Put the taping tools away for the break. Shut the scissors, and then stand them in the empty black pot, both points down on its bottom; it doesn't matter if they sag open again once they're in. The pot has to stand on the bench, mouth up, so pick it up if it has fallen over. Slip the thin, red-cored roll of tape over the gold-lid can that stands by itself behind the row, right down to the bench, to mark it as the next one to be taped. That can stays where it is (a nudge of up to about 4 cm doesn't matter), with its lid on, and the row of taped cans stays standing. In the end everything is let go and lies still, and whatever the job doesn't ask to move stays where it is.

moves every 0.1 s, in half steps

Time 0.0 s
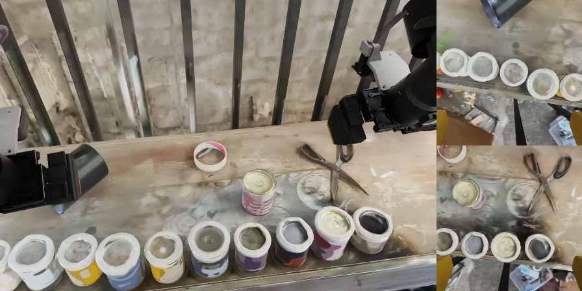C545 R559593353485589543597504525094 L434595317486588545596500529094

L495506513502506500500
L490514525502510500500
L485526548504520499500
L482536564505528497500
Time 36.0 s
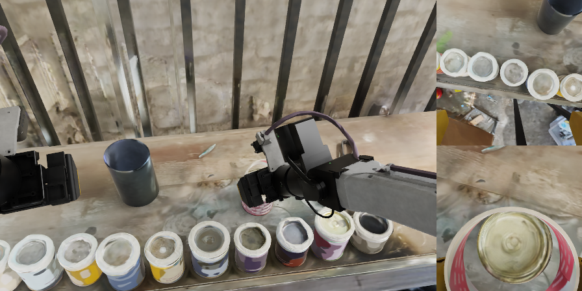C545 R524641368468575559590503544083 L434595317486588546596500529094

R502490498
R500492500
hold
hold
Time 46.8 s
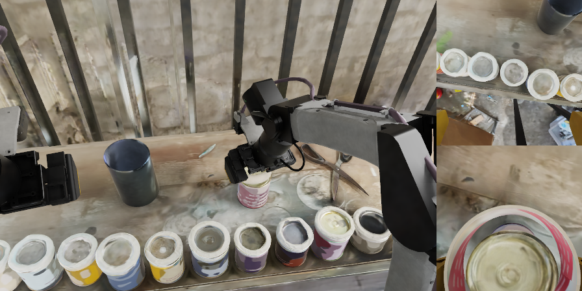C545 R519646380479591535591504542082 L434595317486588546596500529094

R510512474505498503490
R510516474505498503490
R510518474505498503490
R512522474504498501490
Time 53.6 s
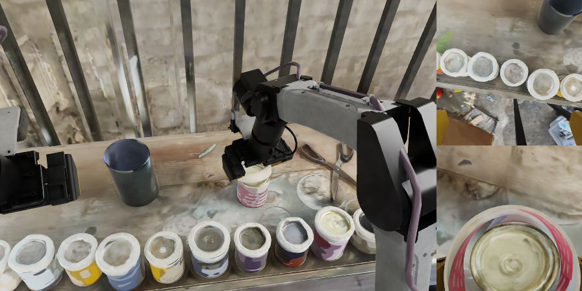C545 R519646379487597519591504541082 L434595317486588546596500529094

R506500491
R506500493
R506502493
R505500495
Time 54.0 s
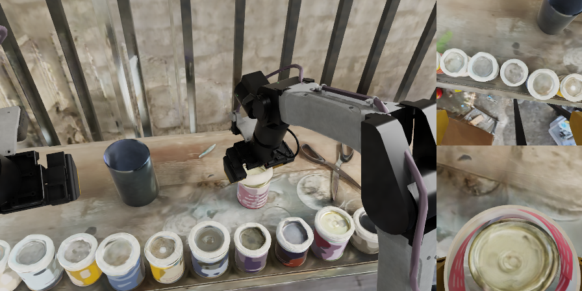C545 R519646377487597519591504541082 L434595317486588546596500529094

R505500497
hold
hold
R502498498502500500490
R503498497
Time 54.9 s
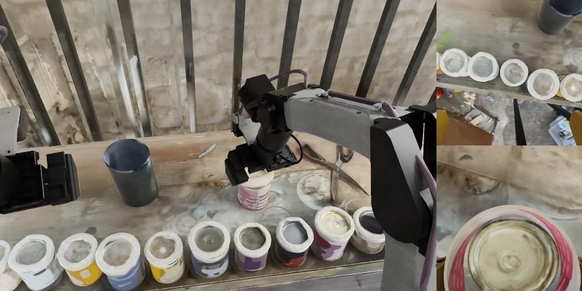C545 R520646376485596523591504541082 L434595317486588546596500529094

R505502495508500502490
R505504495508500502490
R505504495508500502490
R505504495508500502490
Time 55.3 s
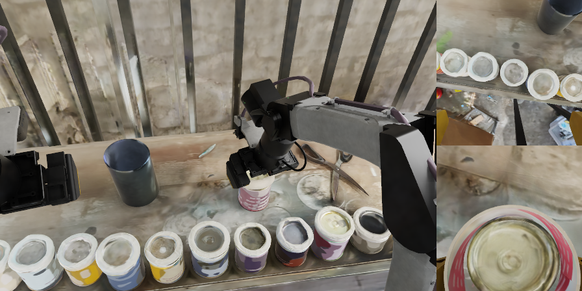C545 R520646375483594528591504542082 L434595317486588546596500529094

R505504495508500502490
R505504495508500502490
R505504495508500502490
R505506495508500502490
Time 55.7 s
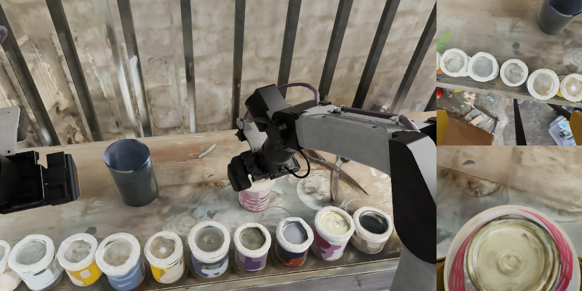C545 R520646375481593532591504542082 L434595317486588546596500529094

R507506495508500502490
R507508495508500502490
R505508495508500502490
R505508495508500502490
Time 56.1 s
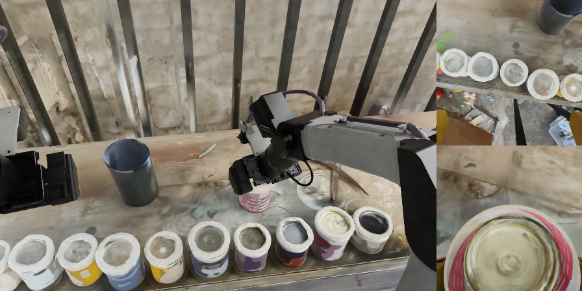C545 R521647374478590538591504542082 L434595317486588546596500529094

R507508495508500502490
R507510497508500502490
R507514497508502502490
R505518497506502501490
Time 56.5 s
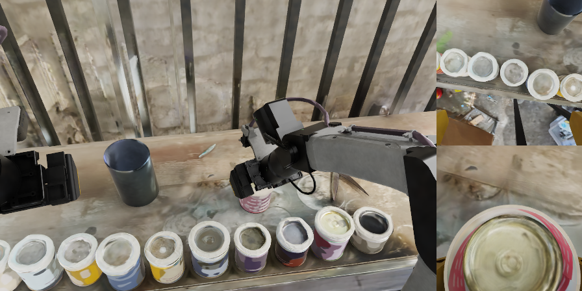C545 R521648374475587543590505543082 L434595317486588546596500529094

R507520497506502501490
R505520497508502502490
R507516497
R507512497
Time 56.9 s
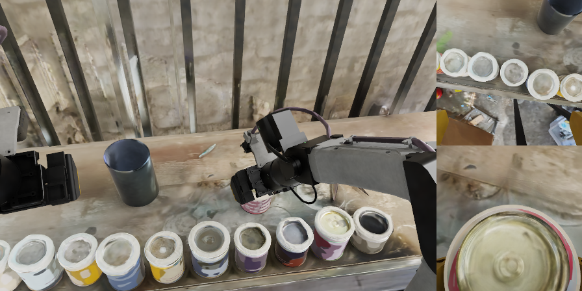C545 R521650373474585546590505543082 L434595317486588546596500529094

R504508501
R503506503
R503506503
R503506503
R503504503
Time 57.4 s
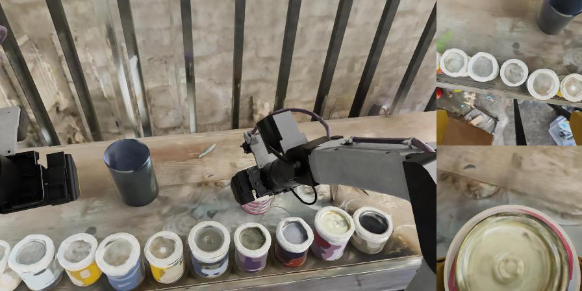C545 R521650373474584547590504543082 L434595317486588546596500529094

R504506501
R502506500
R502506500
R500504500
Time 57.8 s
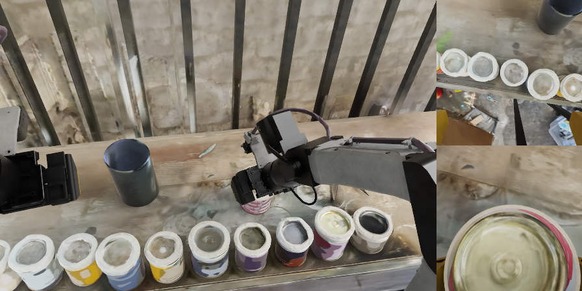C545 R522650373475584547591504542082 L434595317486588546596500529094

R500504500
R500504500
R500504500
R500504500
R500510500500500502490
R500514500
R500532498502500502490
R500542498
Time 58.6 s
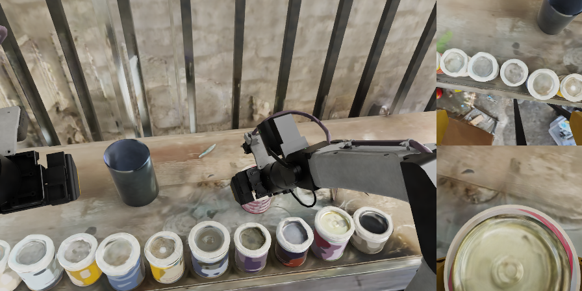C545 R521652374473582550591504542082 L434595317486588546596500529094

R501546494
R502542492
R501534496
R501530496
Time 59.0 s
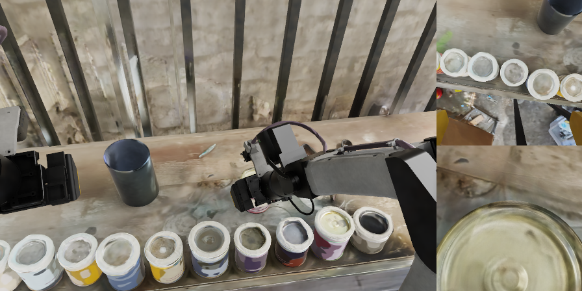C545 R521657374473583550591504542082 L434595317486588546596500529094

R501530496
R501528496
R501522496
R501522494
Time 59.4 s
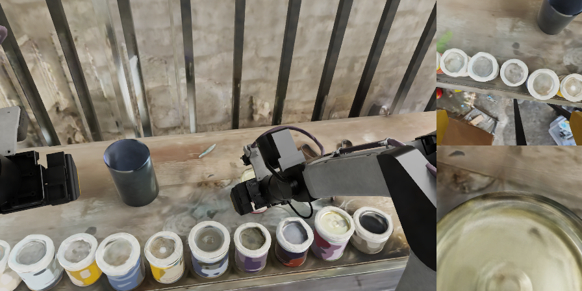C545 R521659374473583550591504542082 L434595317486588546596500529094

R501522496
R501520496
R501516496
R501512496
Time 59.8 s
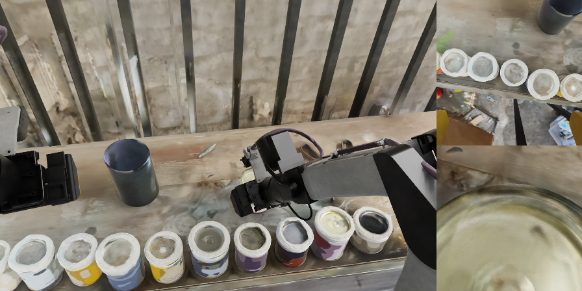C545 R521661373474583549591504542082 L434595317486588546596500529094

R501510496
R501510496
R501510496
R501510496
R500506498
hold
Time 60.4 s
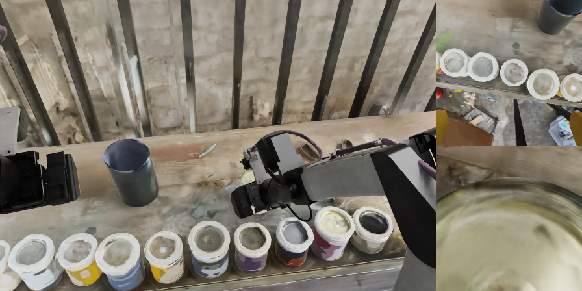C545 R522662373474583549591504542082 L434595317486588546596500529094

hold
hold
hold
R500500500500500500514
R500500500500500500513
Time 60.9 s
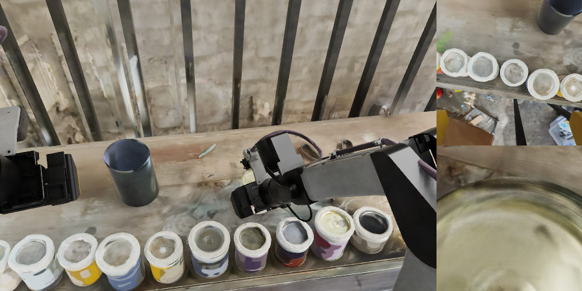C545 R522662373474583549591504542088 L434595317486588546596500529094

R500500500500500500511
hold
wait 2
R495480511504500501500
R489460522507500504500
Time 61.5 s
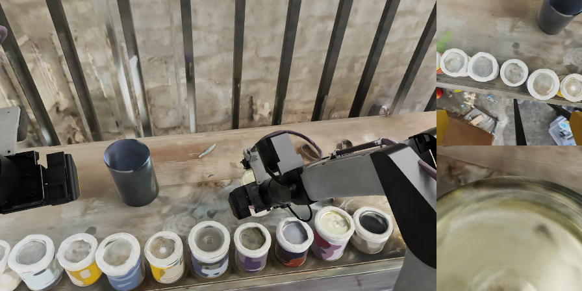C545 R522662373474584548591504542093 L434595317486588546596500529094

R489438522507500504500
R489414524511500505500
R489384520513500507500
R489358520515500507500
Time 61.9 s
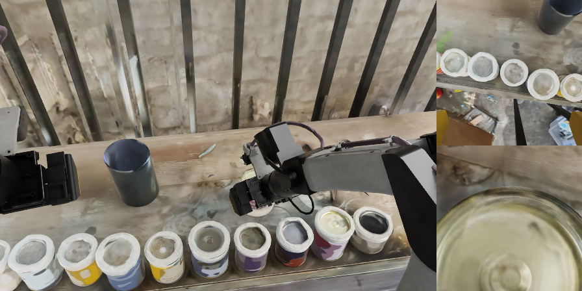C545 R522656372476586545591504542093 L434595317486588546596500529094

R493346515517500508500
R497350505515500507500
R501382494511500506500
R501408494511500506500
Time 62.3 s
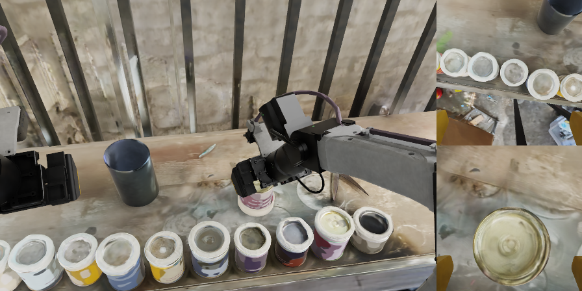C545 R523640371476586545591503542093 L434595317486588546596500529094

R500436498511500506500
R497450503511500506500
R494454509511500506500
R496456509509500504500
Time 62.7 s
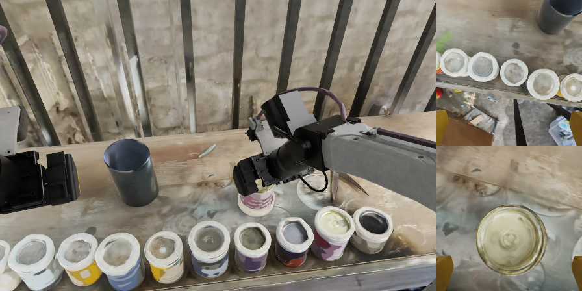C545 R523639370476586545591503542093 L434595317486588546596500529094

R496456509509500504500
R496460509511500505500
R497474505507500504500
R498490502
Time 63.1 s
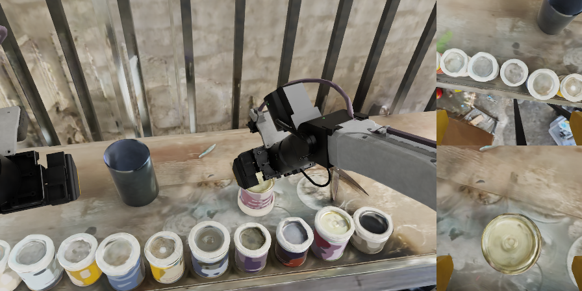C545 R523633371474583549591504542093 L434595317486588546596500529094

hold
hold
hold
R510504510498502500500
R522506519497504497500
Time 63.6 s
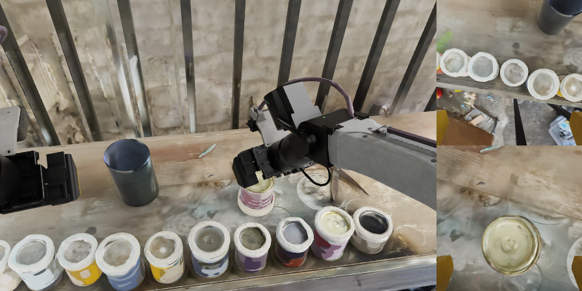C545 R523632371474583549591504542093 L434595317486588546596500529094

R543514536491508494500
R563528547486512489500
R560538542484508488500
R561542538484506490500
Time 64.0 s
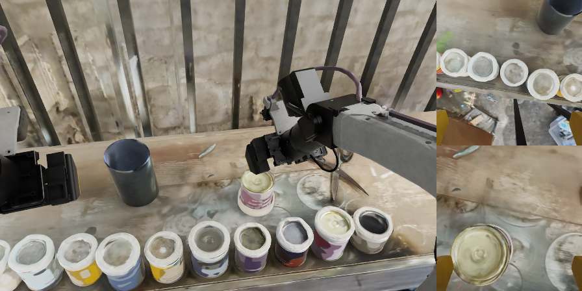C545 R531633378480585548594502535093 L434595317486588546596500529094

R565538539484506490500
R569538542484506490500
R573542539481506492500
R574544535481506494500
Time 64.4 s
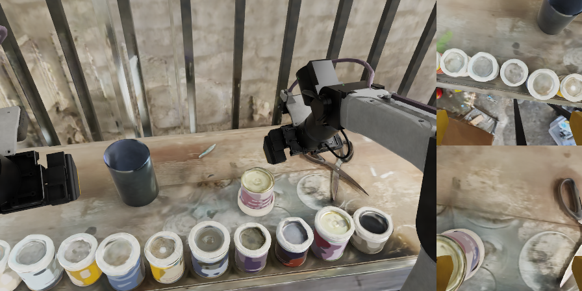C545 R543636385486589543596501529093 L434595317486588546596500529094

R573544530481506494500
R576544527482506496500
R576546525482504496500
R577546523482504496500
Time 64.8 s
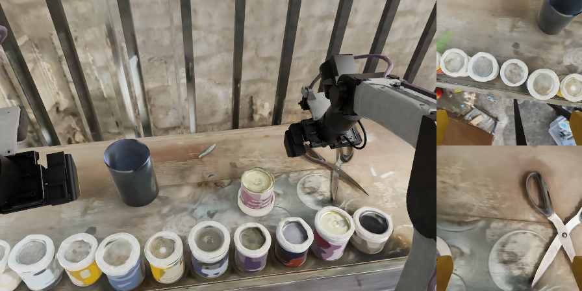C545 R554639390490592539597500523093 L434595317486588546596500529094

R576550519480504498500
R573550514482504500500
R565548510484504500500
R548544504485502501500
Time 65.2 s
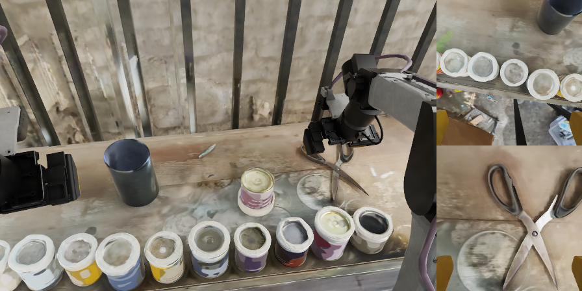C545 R567643394494594533599501517093 L434595317486588546596500529094

R536544504485500501500
R528546502487498501500
R526548502487498501500
R523546499489500502500
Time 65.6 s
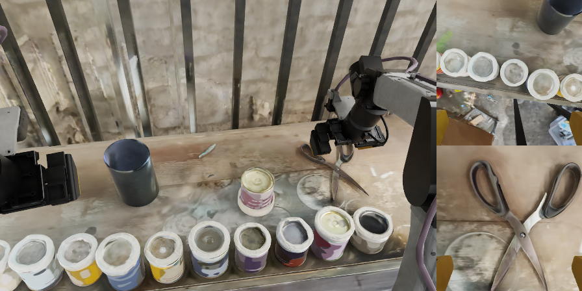C545 R572646395494595530599501516093 L434595317486588546596500529094

R520542500489500502500
R518540500491500502500
R514542501491498502500
R510544500491498502500
